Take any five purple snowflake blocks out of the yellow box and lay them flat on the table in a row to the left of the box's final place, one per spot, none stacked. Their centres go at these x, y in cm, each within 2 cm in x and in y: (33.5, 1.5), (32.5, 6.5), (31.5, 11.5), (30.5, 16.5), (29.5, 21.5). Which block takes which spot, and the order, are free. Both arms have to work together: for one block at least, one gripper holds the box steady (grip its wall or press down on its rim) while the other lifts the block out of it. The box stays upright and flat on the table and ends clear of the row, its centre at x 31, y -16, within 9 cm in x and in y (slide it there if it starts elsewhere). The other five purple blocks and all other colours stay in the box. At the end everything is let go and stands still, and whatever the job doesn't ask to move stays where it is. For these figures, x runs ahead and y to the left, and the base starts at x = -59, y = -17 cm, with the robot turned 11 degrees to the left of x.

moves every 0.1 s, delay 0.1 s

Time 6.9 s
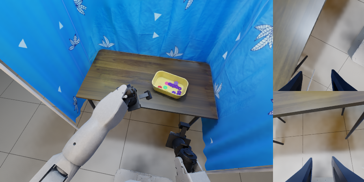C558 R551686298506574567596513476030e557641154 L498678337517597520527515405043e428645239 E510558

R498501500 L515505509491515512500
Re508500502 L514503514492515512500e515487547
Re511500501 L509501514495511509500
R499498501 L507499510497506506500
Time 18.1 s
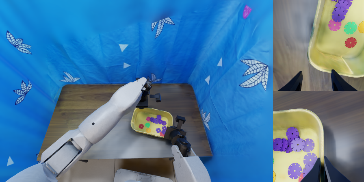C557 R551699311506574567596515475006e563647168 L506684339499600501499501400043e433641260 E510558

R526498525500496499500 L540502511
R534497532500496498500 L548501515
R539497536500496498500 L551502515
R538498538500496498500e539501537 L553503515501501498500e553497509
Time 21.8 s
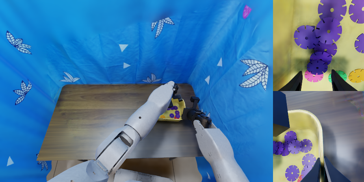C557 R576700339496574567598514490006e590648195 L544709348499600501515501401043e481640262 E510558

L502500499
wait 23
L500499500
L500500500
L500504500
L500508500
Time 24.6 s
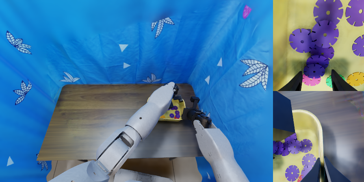C557 R576700339496574567598514490006e590648195 L545709348500600500514500401043e481640262 E510558

L501508498
L502506498
L501505498
R498498500 L501503499
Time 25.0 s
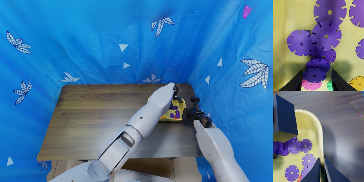C557 R577700339496574567599514490006e590648195 L545711348500600501514501401043e483639262 E510558

R498498500 L500502499
R498498500 L500502499
R498498500 L500502499
R498498500 L499502499
R498498500 L499502499
R499499500 L500502499
R499499499 L499502499
L499501499
L500502499501500501481
L500502499501500501481
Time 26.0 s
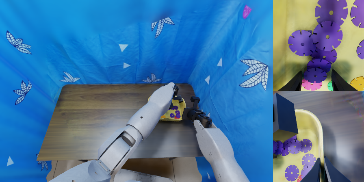C557 R577700339497574567599514490006e590648195 L546711349500600501514501401039e483639262 E510558

L499502498500500501490
L499501497500500500495
L498501498500500500495
L499501497499500500495
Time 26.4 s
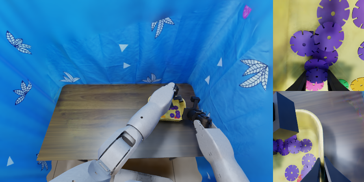C557 R577700339497574567599514490006e590648195 L546711349500600502514502401031e483639262 E510558

L500496498499500500505
L499490499
L500477499
L499465502
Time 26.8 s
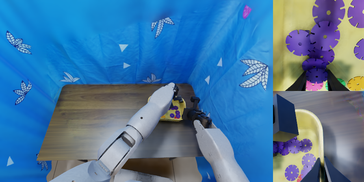C557 R577700339497574567599514490006e590648195 L546711348500600500514500401031e483639262 E510558

L500460506
L499461508
L499469509e500498502
L500478508e504498499
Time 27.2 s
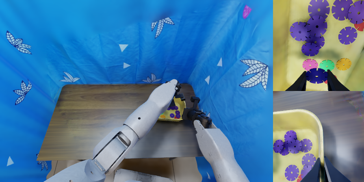C557 R577700339497574567599514490006e590648195 L545699346499600499514499401031e478640262 E510558

L505487503
L505493499
L503495500
L502495501
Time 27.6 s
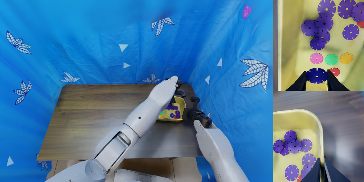C557 R577700339497574567599514490006e590648195 L545695348499600501514501401031e479640263 E510558

L502494502
L502494502
L501495502
L501496501
L501497501
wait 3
L488499503
L476498505
L457498509500501501500
L440501513
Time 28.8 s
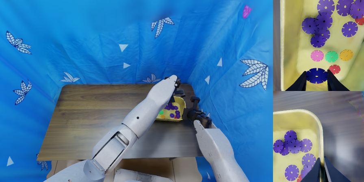C557 R577700339497574567599514490006e590648195 L542693349500600501512501401031e476641262 E510558

L430502515e464508493
L427502515501500501500e464507491
L431502511
L433500510500502500500
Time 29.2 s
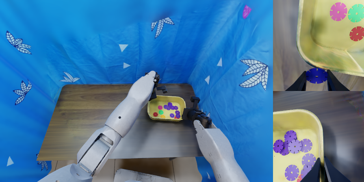C557 R577700339497574567599514490006e590648195 L516693356500600502512502401031e462643261 E510558

L430500513
L427500515
L428507515500500502500
L432513513e458492504
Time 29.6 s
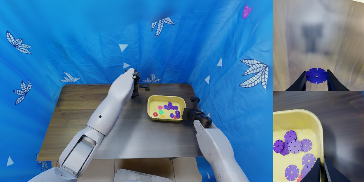C557 R577700339497574567599514490006e590648195 L490693361500600502509502400031e447643261 E510558

L435521512500501501500e460491504
L431527512
L439526511
L450523508
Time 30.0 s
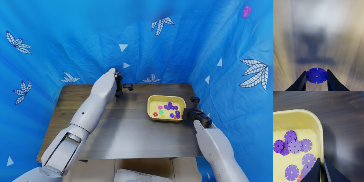C557 R577700339496574567599514490006e590648195 L465701367499600502508502400031e434641262 E510558

L471521504499500500500
L487521501e495496504
L497515500e497497503
L498509500
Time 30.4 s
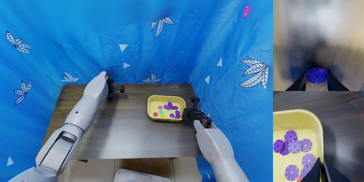C557 R577700339496574567599514490006e590648195 L454711367500600501508501400031e431640263 E510558

L498502503
L500500500500500500500 B500500500
L500500500 B500500500
L499495500
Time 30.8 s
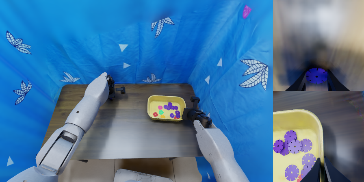C557 R577700339496574567599514490006e590648195 L455712367499600501507501400031e431640263 E510558

L499494502
L499497500
L498498501
L498498501
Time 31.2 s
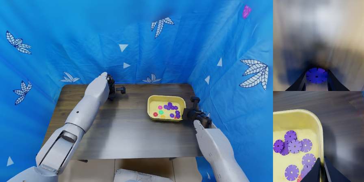C557 R577700339496574567599514490006e590648195 L455711367500600500507500400031e431640263 E510558

L498498501
L498499500
L498500500
L499501501
hold
L500501500
L500501500
L500502500
L500502500
L500502500
hold
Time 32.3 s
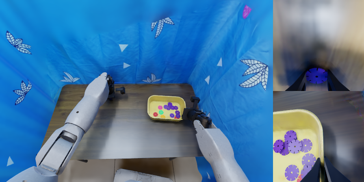C557 R577700339496574567599514490006e589648195 L455712367499600500507500400031e431640263 E510558

L500500500
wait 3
Re484503498
Re470506497
Re461507497
R492501499e459506498
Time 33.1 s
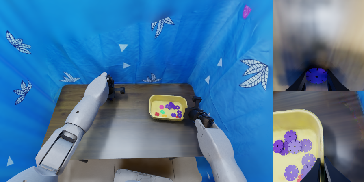C557 R579699339498574567599512490006e586649195 L455712367499600500507500400031e431639263 E510558

R497501498e486501499
R504500498e484501499
R509499499e500499499
R512499500500503498500e485501500
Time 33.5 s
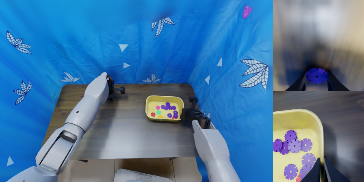C557 R576699339495574567599514491006e579651194 L455712367499600500507500400031e431639263 E510558

R495500500e500499500
R496501499e487501500
R496500499e505498500
R508499500e493500501
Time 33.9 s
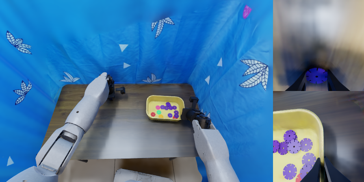C557 R574699339494574567599515492006e577651194 L455712367500600500507500400031e431639263 E510558

Re508498500
R503499500e493500501
R495500500e506498500
Re492500501
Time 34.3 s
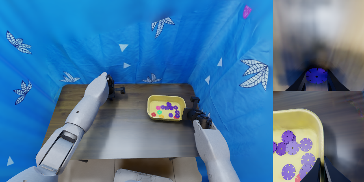C557 R576699339496574567599513491006e578651194 L455712367500600500507500400031e431639263 E510558

R498499500e507498500
R503499500e493500501
R498499500e507498500
R502499500e493500500
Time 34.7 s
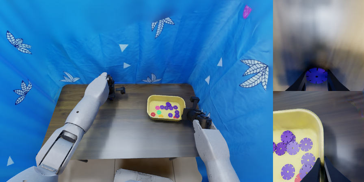C557 R576699339496574567599514491006e577651194 L455712367500600500507500400031e431639263 E510558

R497499500e507498500
R502499500e493500500
R498499500e507498500
R503499500e493500500
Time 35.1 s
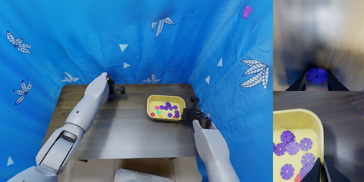C557 R576700339497574567599514490006e577651194 L455712367500600500507500400031e431639263 E510558

R498499500e507498500
R502499499e493500500
R498499500e507498500
R502499500e493500500
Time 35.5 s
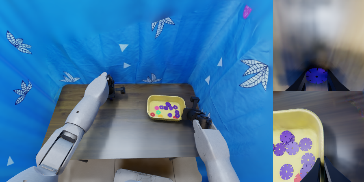C557 R576699339496574567599514491006e577651194 L455712367500600500507500400031e431639263 E510558

R498499500e507498500
R502499500e493500500
R497499500e507498500
R503499500e493500500
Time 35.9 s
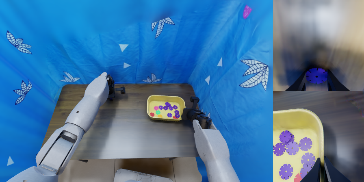C557 R576700339497574567599514490006e577651194 L455712367500600500507500400031e431639263 E510558

R498499500e508498500
R503499500e493500500
R498499499e507498500
R503499500e493500500
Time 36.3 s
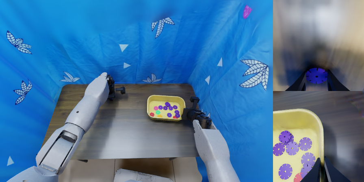C557 R577699339497574567599514490006e578651194 L455712367500600500507500400031e431639263 E510558

R497499500e507498500
R502499500e493500500
R498499500e507498500
R503499500e493500500
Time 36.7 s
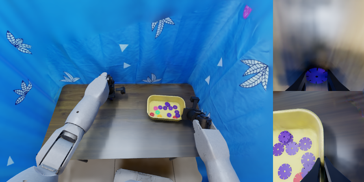C557 R576700339497574567599514490006e577651194 L455712367500600500507500400031e431639263 E510558

R498499500e507498500
R502499500e493500500
R497499500e507498500
R503499500e493500500
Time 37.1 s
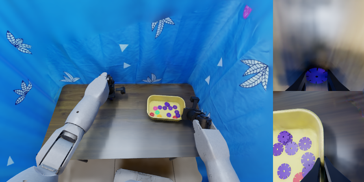C557 R576700339497574567599514490006e577651194 L455712367500600500507500400031e431639263 E510558

R498499500e507498500
R502499500e493500500
R497499500e507498500
R502499500e493500500
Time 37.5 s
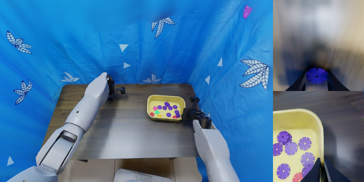C557 R577699339497574567599514490006e577651194 L455712367500600500507500400031e431639263 E510558

R498499499e507498500
R503499500e493500500
R498499500e507498500
R502499500e493500500
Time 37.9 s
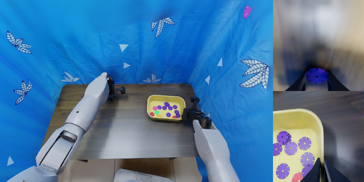C557 R576699339496574567599514491006e577651194 L455712367500600500507500400031e431639263 E510558

R497499500e507498500
R502499500e493500500
R498499499e507498500
R503499500e493500500
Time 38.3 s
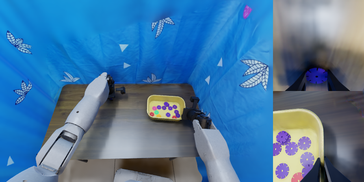C557 R576699339497574567599514490006e577651194 L455712367500600500507500400031e431639263 E510558

R498499500e507498500
R502499500e493500500
R497499499e507498500
R502499500e493500500
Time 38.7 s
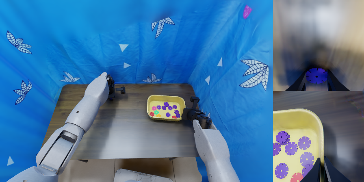C557 R576699339496574567599514491006e577651194 L455712367500600500507500400031e431639263 E510558

R498499500
R503499500
R497499500
hold
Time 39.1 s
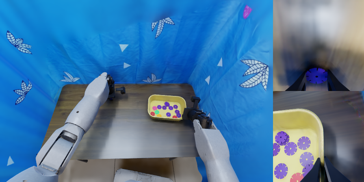C557 R577699339497574567599513490006e576651194 L455712367500600500507500400031e431639263 E510558

hold
hold
R500499500500500500521 L499499500500500500519
R501499500500500500521 L499499500500500500519
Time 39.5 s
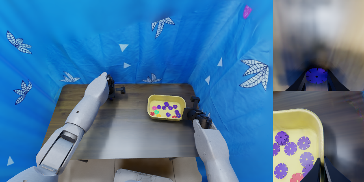C557 R577699339497574567599513490010e576651194 L455712367500600500507500400033e431639263 E510558

R500499500500500500514 L499499501501500500513
L499499502
hold
L501498500
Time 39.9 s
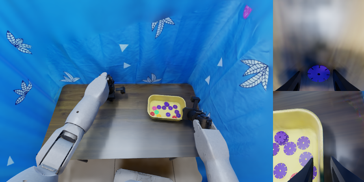C557 R577699339497574567599513490026e576651194 L455712368500600501507501400048e431639263 E510558

L501498500
L501490500
L501483500
R500491493 L515474497
R500484485 L527469495500499499500
R498477470e511495470 L544467493
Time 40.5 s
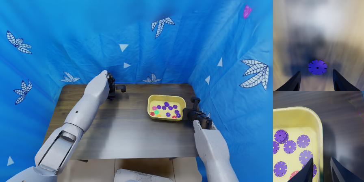C557 R577699337497575566599513490026e576651192 L457706367499600501508501400048e430639263 E510558

R495474460e513493460 L556469489500500497500e505499502
R491480452 L566473487500500495500e509499504
R488486449 L563475488500500496500
R483490448 L561481492502499496500
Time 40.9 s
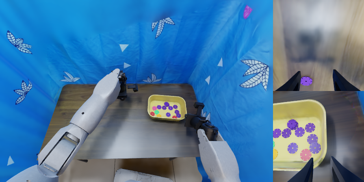C557 R574689323497574567599513490026e578648178 L479697361502600499508499400048e433640263 E510558

R480490448e505484451 L566488491502499496500
R484492458e511484461 L570495486500499496500e532503503
R489493468 L573497485499500495500e535502502
R500495485 L569497487500499495500
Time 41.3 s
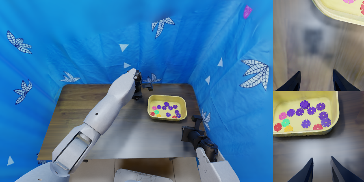C557 R566686305496575566598515490026e578644161 L503693357506600502510501401048e444642264 E510558

R500497496 L567497488500499495500
R501497501e515497502 L568495488500499496500
R501497501e519496503 L568495488500499496500
R502497501 L570499486500499495500
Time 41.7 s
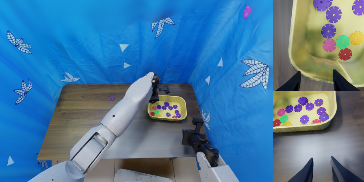C557 R565686302496575566598514489026e580642158 L528693353512599503513501401048e459642263 E510558

R503497501 L569502485500499495500e554497489
R498498501 L549517488499500497500e546497487
R497498500e518496503 L534531490498500497500
Re522495504 L514534492
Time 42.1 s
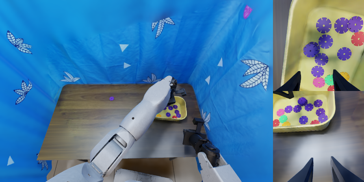C557 R567686302497575566599513490026e583642158 L549695350516599505513503401048e476642260 E510558

R503499500 L500533493
R506499501 L498521496
L501511498
R496500499e515496503 L504503497
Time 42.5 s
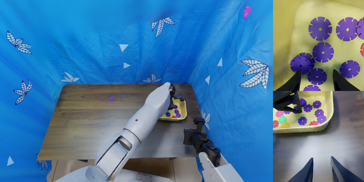C557 R568685302498575566599512490026e587641159 L550709348515599503514501401048e481641258 E510558

R498500499e515496503 L505499498
R502499500 L503497499
R505498501 L502497499
L501497499
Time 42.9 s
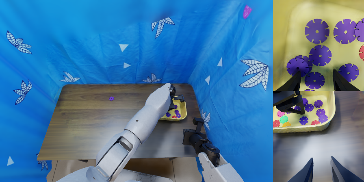C557 R567685302497575566599513490026e590640160 L551710347516599503514501401048e481641258 E510558

R497500499 L502498499
R498500499 L501498500
hold
hold
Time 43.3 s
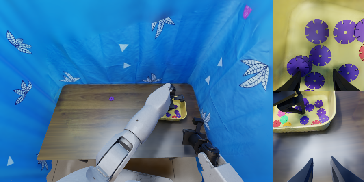C557 R566686302497575566599513490026e591640160 L551710347516599503514500401048e481641258 E510558

hold
L500489500
L500479500
L502469502501504502500
L502467503502508504500
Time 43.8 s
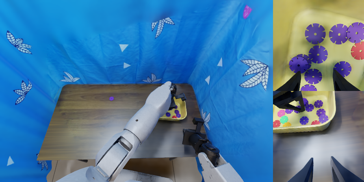C557 R566686302497575566599513489026e591640160 L552704347517599501513499401048e481641258 E510558

L505477504503516506500
L506487506503522507500
L506496505502524508500
L504500505502524509500
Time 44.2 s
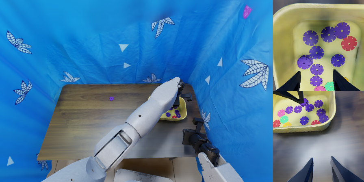C557 R566686302497575566599513489026e591640160 L556696347510599501488502401048e479639265 E510558

L504511504501519508500e501486522
L505520503501515506500e503487519
L499524505501507503500
L496523505
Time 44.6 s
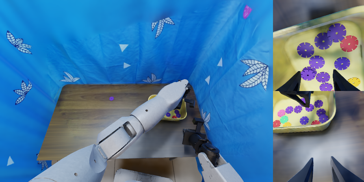C557 R566686302497575566599513489026e591640160 L560701346502600500463501407048e481635272 E510558

L496519500
L498514497
L501506497e499497504
L502500499e498497505
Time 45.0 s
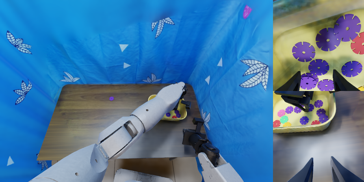C557 R566686302497575566599513489026e591640160 L558709348500600501463501407048e482634272 E510558

hold
L497499503
L497499503
L497499502
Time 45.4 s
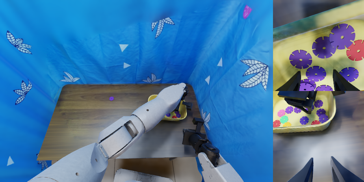C557 R566686302497575566599513489026e591640160 L559710346501600500461500408048e482634273 E510558

L498499501
hold
hold
hold
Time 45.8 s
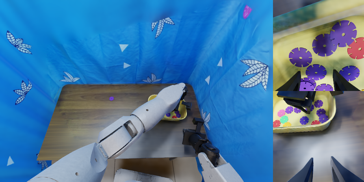C557 R566686302497575566599513489026e591640160 L558710347500600500462500408048e482634273 E510558

hold
L500500501
L500501502500500501500
L501504501
L501507501
L502508498
L503507497e500496505
